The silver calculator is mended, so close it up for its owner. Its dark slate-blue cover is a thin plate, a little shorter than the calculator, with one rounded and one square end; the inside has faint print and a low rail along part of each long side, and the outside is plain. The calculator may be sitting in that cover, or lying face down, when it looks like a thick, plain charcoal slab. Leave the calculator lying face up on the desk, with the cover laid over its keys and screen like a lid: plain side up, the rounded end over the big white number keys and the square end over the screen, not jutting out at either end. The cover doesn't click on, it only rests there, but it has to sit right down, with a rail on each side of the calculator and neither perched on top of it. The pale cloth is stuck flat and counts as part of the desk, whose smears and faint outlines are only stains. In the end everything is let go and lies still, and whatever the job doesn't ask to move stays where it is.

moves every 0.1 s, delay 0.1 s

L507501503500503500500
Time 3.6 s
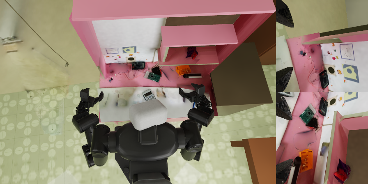C573 R588791357473557578595500533093e585784238 L425790348518557580597502477093e437784230

L514501506501506500500
L525502510501510500500
L532503513501513500500
L528503512501512499500
L528503511501512499500
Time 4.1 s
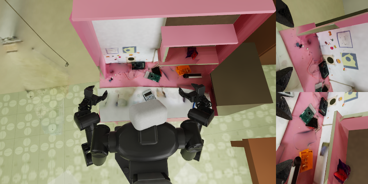C573 R588791357473557578595500533093e585784238 L436791352531555578592502461093e434783231

L532503512502513500500e483496505
L532502512502513500500e481496506
L530503509501513501500
L534502509501514501500
L532502507501513501500
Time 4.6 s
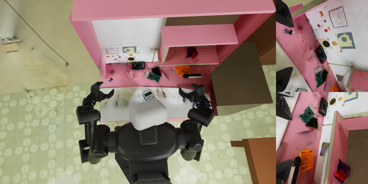C573 R588791357473557578595500533093e585784238 L452792357548553570581504441093e428782235

L532501506502514501500
L536501506502515501500
L532502506501513501500
L532502504501513501500
L535502502501515502500
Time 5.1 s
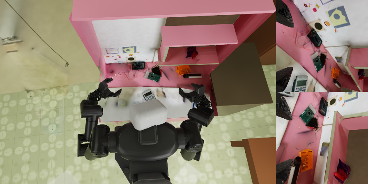C573 R588791357473557578595500533093e585784238 L468793359562552559565508424093e423781243

L530502501501513502500
L530501501501513502500
L535502500501515502500
L529501500502513502500
L529503498502513502500
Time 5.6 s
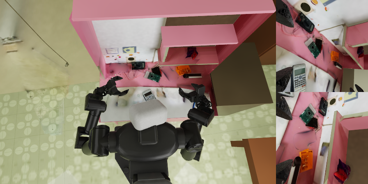C573 R588791357473557578595500533093e585784238 L484793359573553544545512411093e419780252

L533505496501516503500
L526504497501512503500
L526504497501512503500
L532506493501516504500
L524504495501512503500
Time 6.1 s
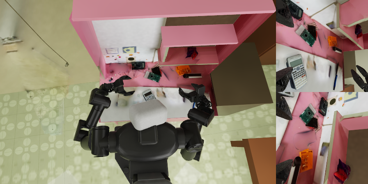C573 R588791357473557578595500533093e585784238 L500795356579555526521515403093e418778262

L523506495501512503500
L529509492502516505500
L520506495501511503500
L520507494501512503500
L525511491501516505500
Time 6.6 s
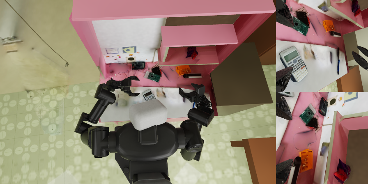C573 R588791357473557578595500533093e585784238 L510798353580560510498519402093e420776273

L530513488502519506500
L528513489502519506500
L525515489501518507500
L522517490501518508500
L519518490502519508500
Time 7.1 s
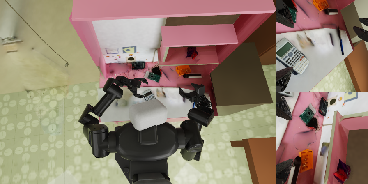C573 R588791357473557578595500533093e585784238 L523806346571569487464519409093e426774286

L517519491502518508500
L513520492501518508500
L511520493501518508500
L507521496502517509500
L505520497502517510500
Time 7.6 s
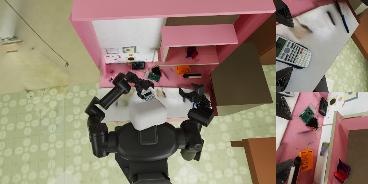C573 R588791357473557578595500533093e585784238 L529816342553579469434515426093e435769298

L501519499501516510500e516478529
L499516501501514509500e513477528
L495513503502510508500
L497510501501508506500
L497509501500508505500
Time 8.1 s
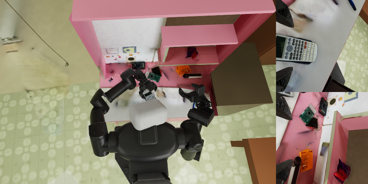C573 R588791357473557578595500533093e585784238 L528823341534586461418507443093e443761309

L497507502500507504500e507484514
L497506502501505504500e504483514
L494506503502505505500
L496507501500505504500
L498506501500505503500
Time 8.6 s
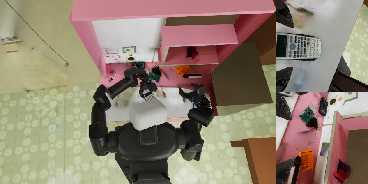C573 R588791357473557578595500533093e585784238 L527826342524588459412502452093e447756313

L499504502500504502500e506488509
Le501489507
L497501502
hold
hold
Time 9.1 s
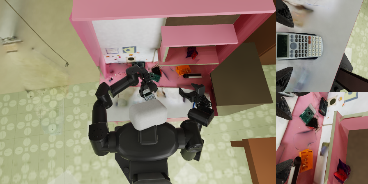C573 R588791357473557578595500533093e585784238 L527827343521588458411500455093e450753315

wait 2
L502506497
L504511495500499501500
L505517493
L505517492
L503515493e502501500
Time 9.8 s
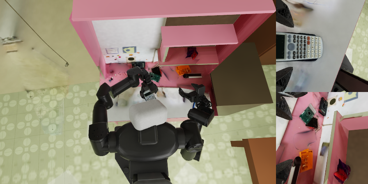C573 R588791357473557578595500533093e585784238 L528833341521589459411500454093e451754315

L503510495e501498501
L501508498
L501507499
L500507499
L501507498
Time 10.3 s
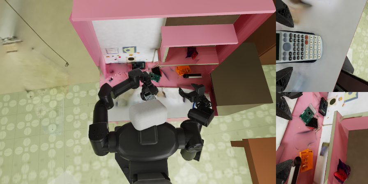C573 R588791357473557578595500533093e585784238 L529837339521588458411500454093e452755314

L501507498
L501507498
L500506499
L501504499
L501502499
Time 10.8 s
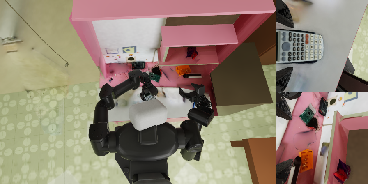C573 R588791357473557578595500533093e585784238 L529839339521588458411499454093e453756314

L501501499500500500460
L500501499500500500460
L500501499500500500460
L500501499500500500460
L500501499500500500460
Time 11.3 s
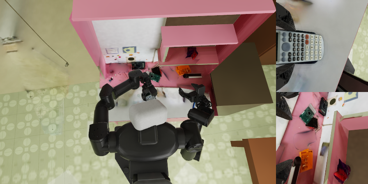C573 R588791357473557578595500533093e585784238 L529839339521588458411500454077e453756314

L500501499500500500460
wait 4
L499497500
L499493500
L499485500
L499477501
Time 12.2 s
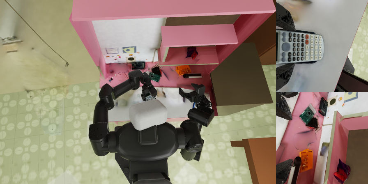C573 R588791357473557578595500533093e585784238 L529838338520588458411498454077e450755314

Re507497497 L489475502
Re509497497 L478477500501501499490
R497502500 L468485498501502499490
R491504502500499500500 L466489497
R487505503500498500500 L465492496501502499490
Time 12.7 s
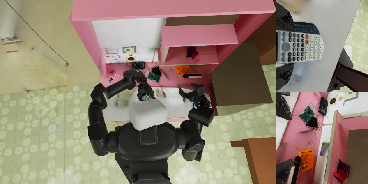C573 R587791357473557577594500533093e586783237 L517830336520589458410499456077e438754313

R480509505501497499500 L466494495
R473512506501496499500 L466496495501502500490
R468515505500496500500e505497495 L465496495e472490492
R480509504e510496496 L479496498e482491497
R479510501499497500500 L477497498501502500490
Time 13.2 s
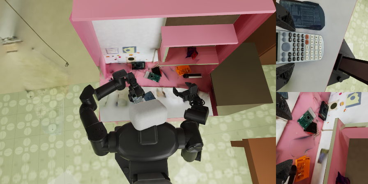C573 R577796360470556577593498537093e585783236 L501830334519589458409499458077e425751309

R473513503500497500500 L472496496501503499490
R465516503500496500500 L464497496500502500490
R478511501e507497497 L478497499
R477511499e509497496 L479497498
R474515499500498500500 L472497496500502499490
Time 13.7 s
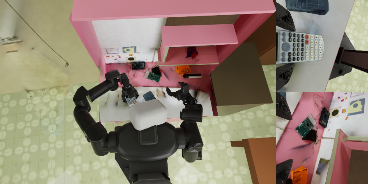C573 R566801363469556576592496540093e585783236 L488829331517589457408500462077e415748305

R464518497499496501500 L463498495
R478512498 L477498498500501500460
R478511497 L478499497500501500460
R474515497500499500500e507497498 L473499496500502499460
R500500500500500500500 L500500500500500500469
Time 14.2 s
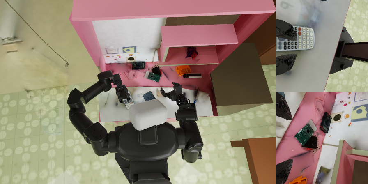C573 R552807363466556575590496543093e585783235 L473829329517589457406500465017e409747302

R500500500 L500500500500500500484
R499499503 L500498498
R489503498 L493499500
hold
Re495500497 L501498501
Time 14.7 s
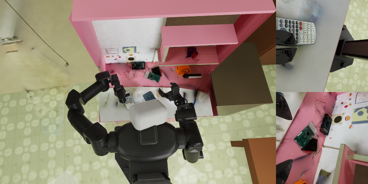C573 R553808363467557575590496543093e586783235 L473830329516588456406500465000e408746300

Re495500497
R498500499
hold
hold
hold
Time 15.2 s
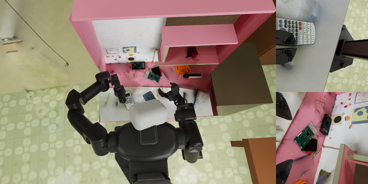C573 R552808363467557575590496543093e586783235 L473830329516588456406500465000e408746301

hold
L503501506500500500540
L506502511500499500540
L510502515500499499540
L509502516500499499540
L508502514500499500540
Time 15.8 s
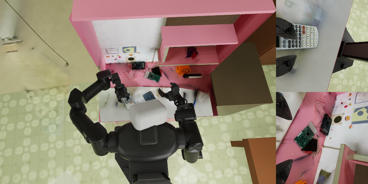C573 R552808363467557575590496543093e585783235 L475831334517588456407500463049e412747303

L507501511500499500540
L506501509500499500530
L503500506501499500517e504495507
L503500505501500500507e503494506
L502501505
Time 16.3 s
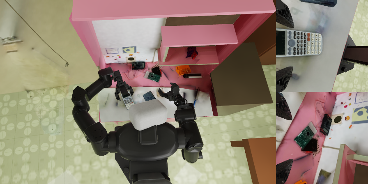C573 R552808363467557575590496543093e585783235 L478831338518588457408500462093e416747307

L503503505
L504502505
L503502505
L502501503
hold
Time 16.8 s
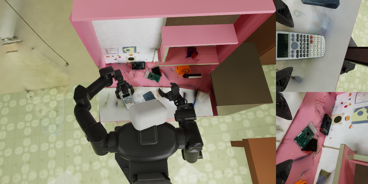C573 R552808363467557575590496543093e585783235 L479832340518588457408500462093e418747308

hold
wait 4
L503503496500499500500
L506506492
L505511490
L503513490
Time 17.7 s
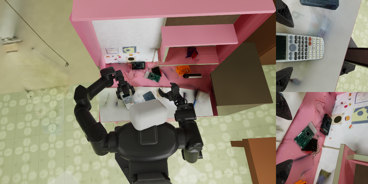C573 R552808363467557575590496543093e585783235 L481834338518589457408501462093e418747308

L502512492
L502507495
L501506497
L501507498
L501509497
